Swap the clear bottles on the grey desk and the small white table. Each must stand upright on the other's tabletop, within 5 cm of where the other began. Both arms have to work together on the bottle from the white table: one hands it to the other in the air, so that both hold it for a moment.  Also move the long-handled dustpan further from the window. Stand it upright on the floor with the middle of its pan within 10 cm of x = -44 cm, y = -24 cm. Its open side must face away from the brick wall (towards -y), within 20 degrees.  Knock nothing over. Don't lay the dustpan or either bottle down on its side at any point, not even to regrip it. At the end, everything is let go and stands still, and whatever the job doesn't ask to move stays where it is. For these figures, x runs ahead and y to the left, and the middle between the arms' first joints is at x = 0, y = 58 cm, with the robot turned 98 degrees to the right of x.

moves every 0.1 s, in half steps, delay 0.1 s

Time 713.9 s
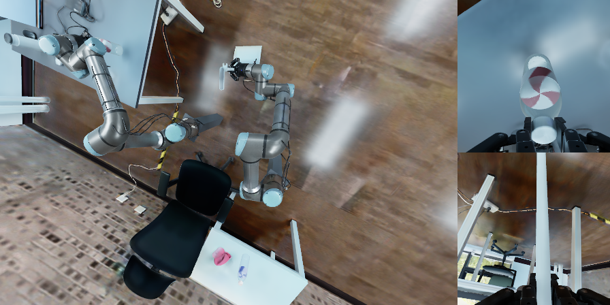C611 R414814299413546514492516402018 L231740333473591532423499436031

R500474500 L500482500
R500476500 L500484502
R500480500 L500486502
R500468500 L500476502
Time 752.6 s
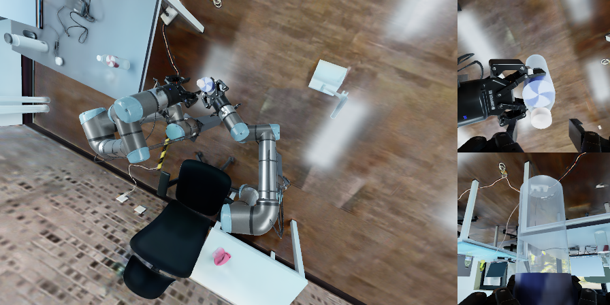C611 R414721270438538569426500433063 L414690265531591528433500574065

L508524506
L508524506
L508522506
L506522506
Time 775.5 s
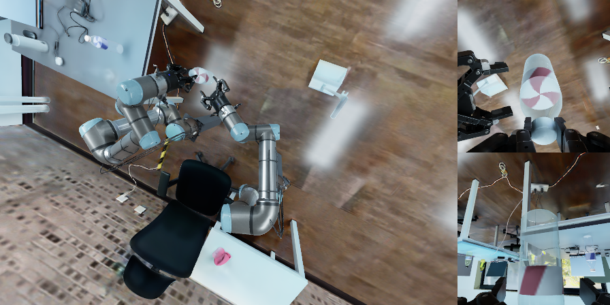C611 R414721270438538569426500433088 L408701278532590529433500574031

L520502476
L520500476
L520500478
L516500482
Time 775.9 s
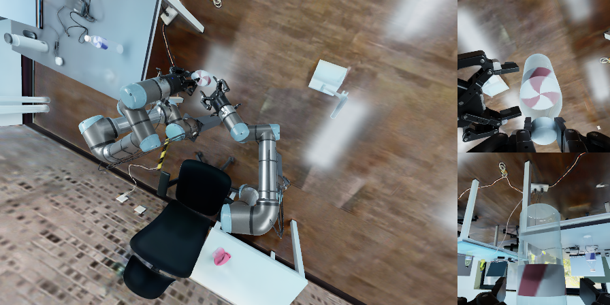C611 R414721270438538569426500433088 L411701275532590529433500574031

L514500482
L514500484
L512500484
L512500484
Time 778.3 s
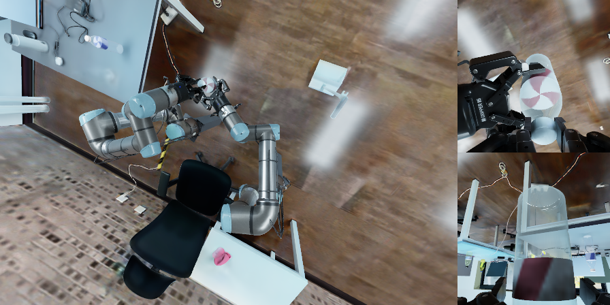C611 R414721270438538569426500433088 L417701268531590529433500574031

hold
R500498500500500500460
R500498500500500500460
R500498500500500500460
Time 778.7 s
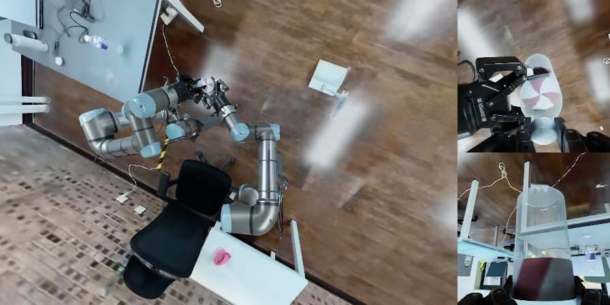C611 R414721270438538569426500433068 L417701268531590529433500574031

R500498500500500500460
hold
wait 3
L500500500500500500534
L500500500500500500534
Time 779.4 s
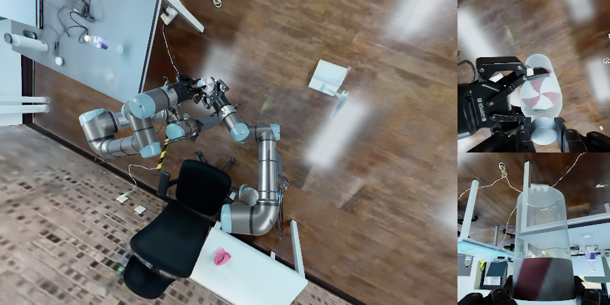C611 R414721270438538569426500433068 L417701268532590529433500574031

L500498500500500500534
L500498500500500500534
L500498500500500500529
L500498500500500500514
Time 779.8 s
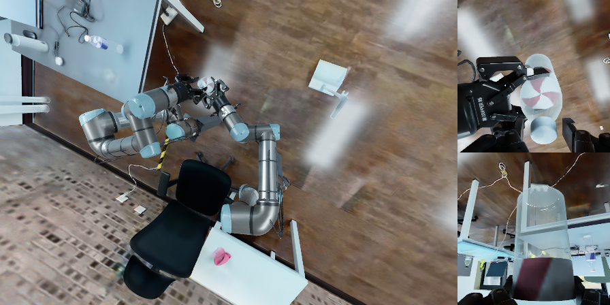C611 R414721270438538569426500433068 L417701268532590529433500574058

L494482494
L488464488
L476428478
L466400468
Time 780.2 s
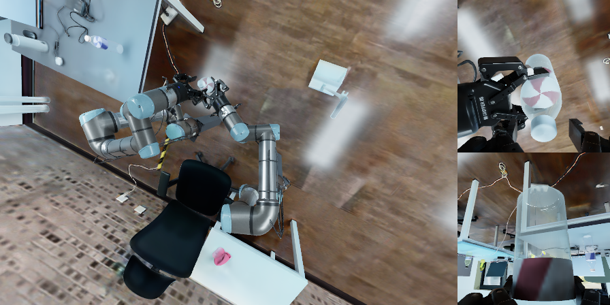C611 R414721270438538569426500433068 L417699267532590529433500574065

L462394468
L464398468
L472426478
L482452486
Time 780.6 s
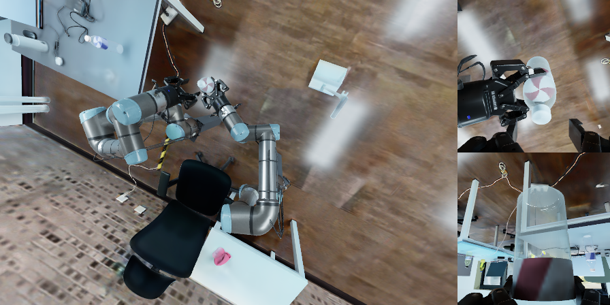C611 R414721270438538569426500433068 L413687263532590529433500574065

L490474492
L494488496
L498494498
hold
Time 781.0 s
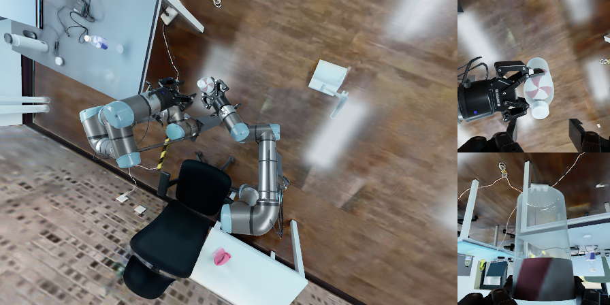C611 R414721270438538569426500433068 L411683262532590529433500574065

hold
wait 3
R484496480500496500490
R440482426500488500490
R381462338500476500490
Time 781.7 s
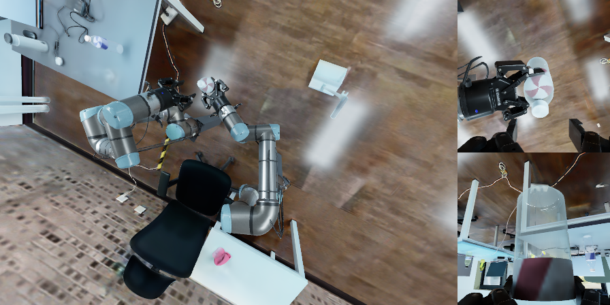C611 R413721269438538568426500433068 L411682262532590529433500574065

R323440231500460500490
R347448259500466500490
R389462314500474500490
R379460250500466500490
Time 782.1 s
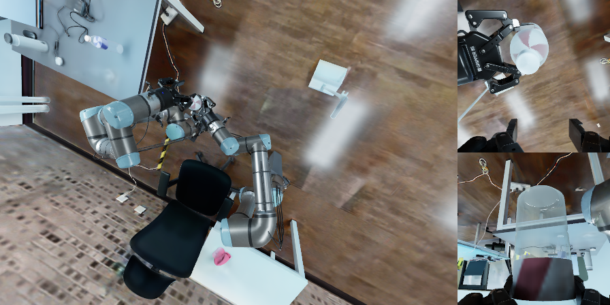C611 R396716246430538560435500424068 L411682262532590529433500574065

R411472304500474500490
R387466192500458502490
R415474252500466502490
R441482308500474500490
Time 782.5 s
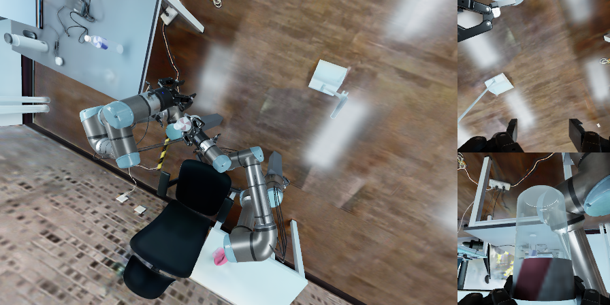C611 R383712218422538551445500416068 L411682262532590529433500574065

R439484228500464500490
R457490284500472500490
R461496178500456500490
R475500244500466500490
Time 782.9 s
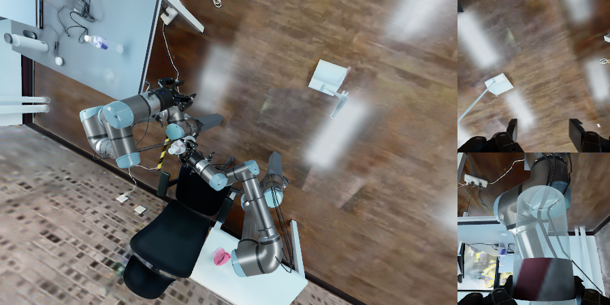C611 R375710189416538540457500410068 L411683262532590529433500574065

R493510172500454500490
R503510250500464500490
R523522206500458500490
R525518280500468500490
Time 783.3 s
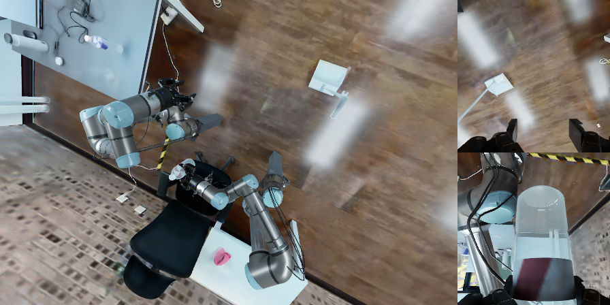C611 R373710154411538525473500404068 L411683262532590529433500574065

R541528258500464500490
R551532270500464500490
R549532304500470500490
R539524360500478500490
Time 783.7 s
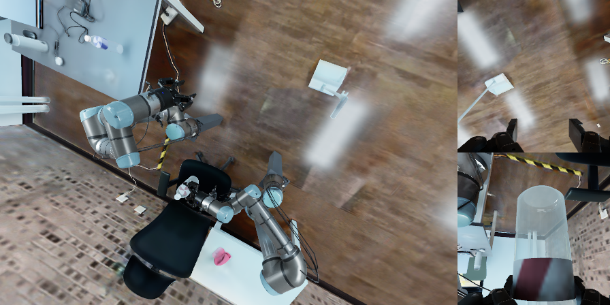C611 R377713125408538512487500401068 L411682262532590529433500574065

R526516414500486500490
R514508456500492500490
R508504478
R504500488
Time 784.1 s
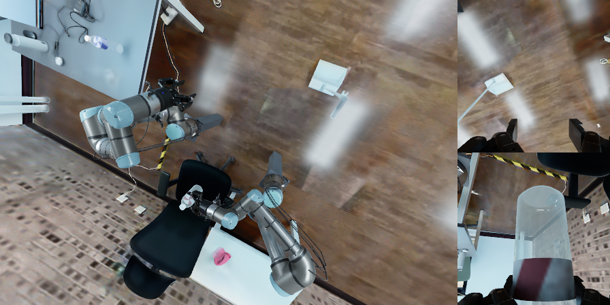C611 R381716112408538505495500400068 L411682262532590529433500574065

R502500494
hold
hold
hold
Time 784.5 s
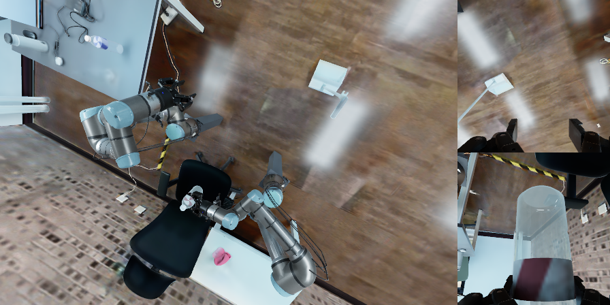C611 R382716111408538504496500400068 L411682262532590529433500574065

hold
R498500496
R492500480500496500490
R484502456500490500490
R476504424500480500490
R468504388500472500490
R465506350500462500490
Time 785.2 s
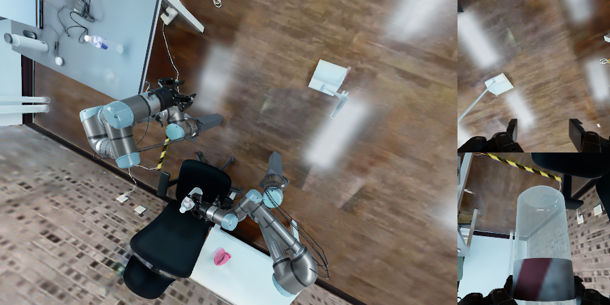C611 R380716106407538500500500400068 L411682262532590529433500574065

R465510312500454500490
R471514276500448500490
R483520244500442500490
R491516294500454500490
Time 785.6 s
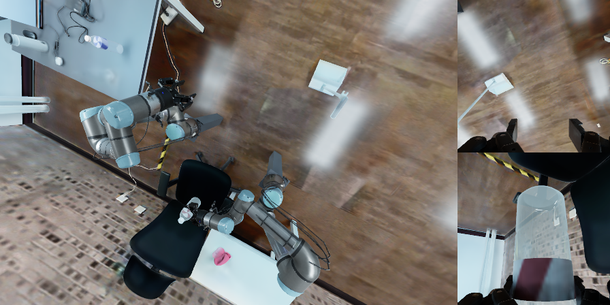C611 R376717085409538483518500402068 L411682262532590529433500574065

R507520272500450500490
R525526248500446500490
R525522296500456500490
R547528262500450500490
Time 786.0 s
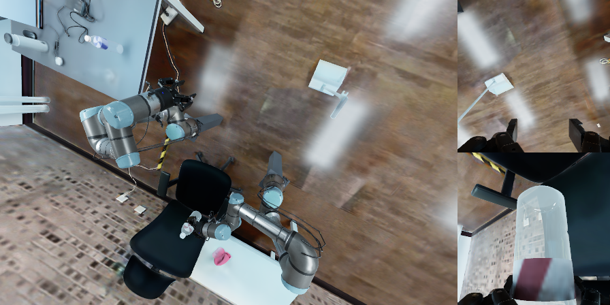C611 R376720057415538464539500408068 L411682262532590529433500574065

R573534236500446500490
R565528284500456502490
R593536254500450502490
R623542236500444502490
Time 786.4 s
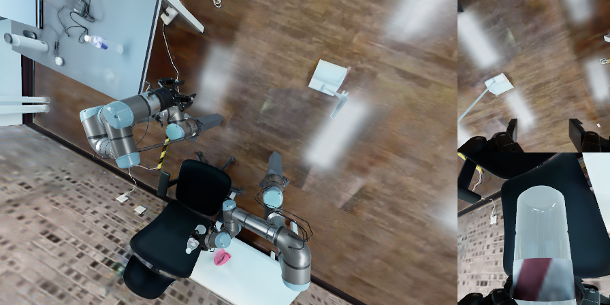C611 R383724028424538447557500418068 L411682262532590529433500574065

R605534288500456500490
R639542269500450500490
R669548263500448500490
R641538313500458500490
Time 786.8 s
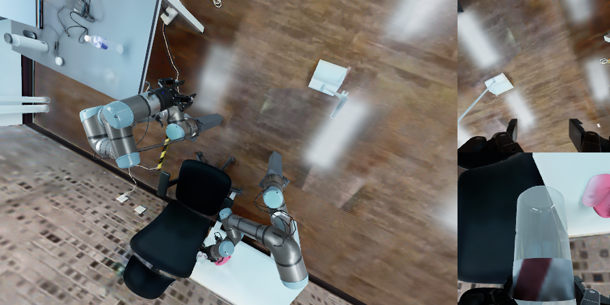C611 R397728000437538433573500432068 L411682262532590529433500574065

R669544303500454500490
R691548305500452500490
R655538349500462500490
R677542349500462500490
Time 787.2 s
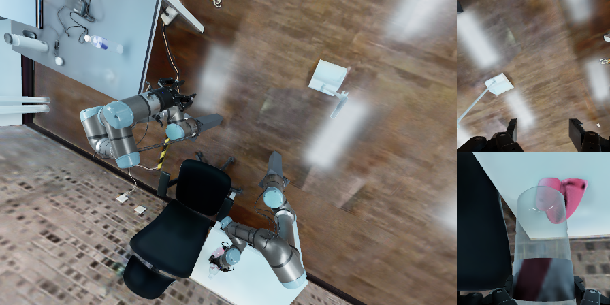C611 R417734000451538421585500447068 L411682262532590529433500574065

R685544359498462500490
R695546365498462500490
R690544379498464500490
R666538403500468500490
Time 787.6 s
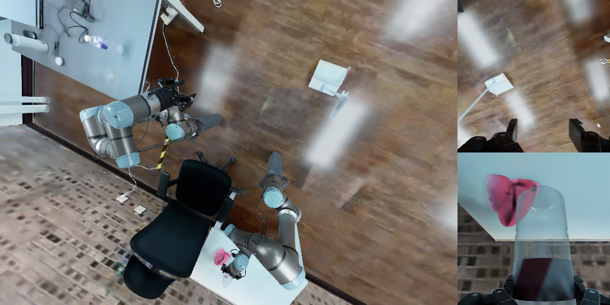C611 R438739000465538414592500462068 L411682262532590529433500574065

R626528431500476500490
R582518456500486500490
R546510474500492500490
R522506486
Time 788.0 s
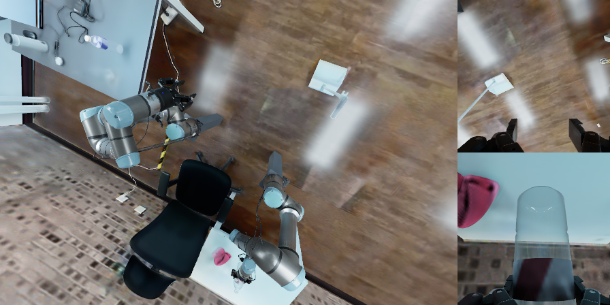C611 R455743000474538411596500472068 L411682262532590529433500574065

R510502494
R502502496
hold
hold
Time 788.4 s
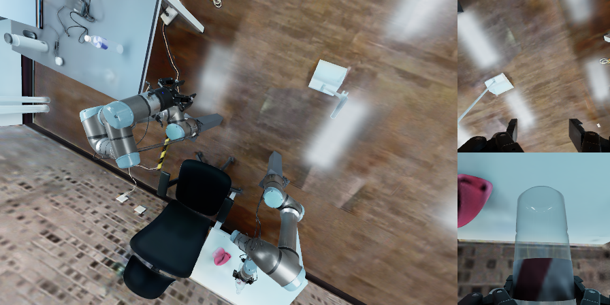C611 R457743000475538411596500473068 L411682262532590529433500574065

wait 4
R500508502
R500516502
R500526502
R500538502
R500544500
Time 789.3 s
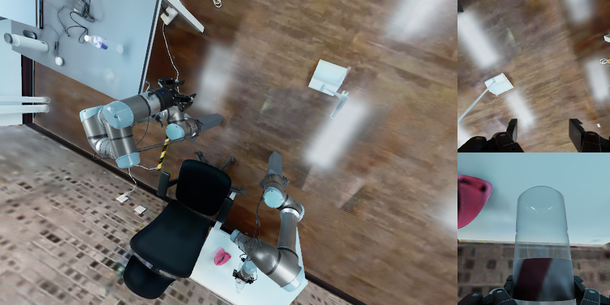C611 R457744000475538411596500473068 L411682262532590529433500574065

R502546500
R502548500
R502550502
R502550502
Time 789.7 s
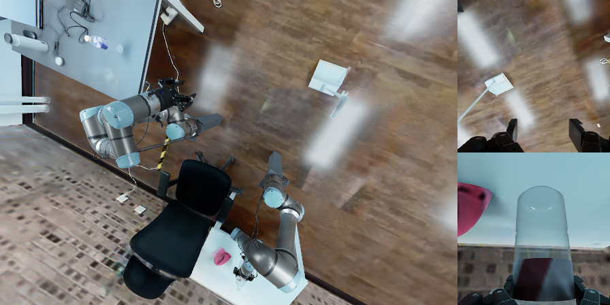C611 R457750000475538411596500473068 L411682262532590529433500574065

R502550502
R502550502
R502550502
R502548502
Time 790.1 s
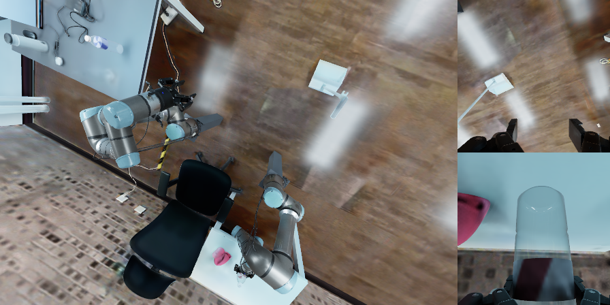C611 R457755000475538411596500473068 L411682262532590529433500574065

R502544502
R502538500
R500532500
R500522500
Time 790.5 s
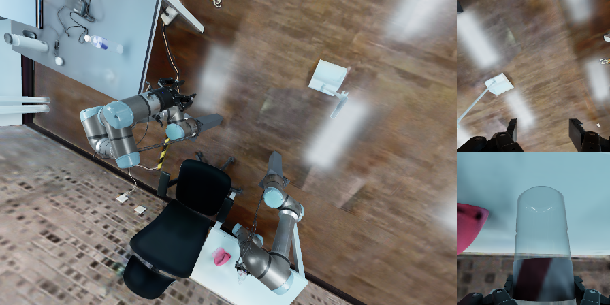C611 R457761000475538411596500473068 L411682262532590529433500574065

R502514500
R502508502500500500520
R502504502500500500520
R502502502500500500520
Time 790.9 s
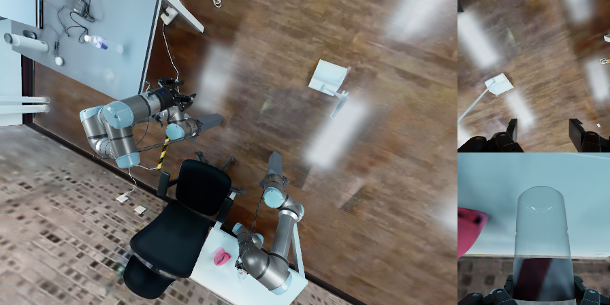C611 R457762000475538411596500473068 L411682262532590529433500574065

R502500502500500500520
R502500502500500500519
hold
R504490512
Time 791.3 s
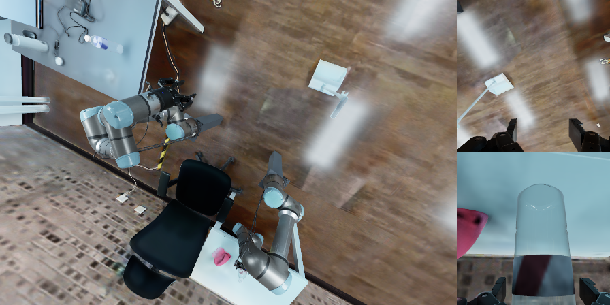C611 R457763000475538411596500473088 L411682262532590529433500574065

R506480522
R512458546
R518442566
R522428582
